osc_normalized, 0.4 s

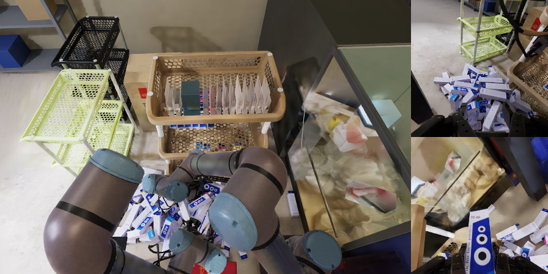R 303 -32 1, 22 -74 -63, -68 35 -65, 41. L 126 92 -40, 51 47 -72, 78 -61 16, 60. Camera -114 -22 1028, 56 0 -83, -1 -100 -1

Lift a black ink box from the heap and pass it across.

[0.000, -0.001, -0.005, 0.004, 0.002, 0.004, 0.98, 0.008, -0.015, 0.003, -0.007, -0.009, 0.003, -0.36]
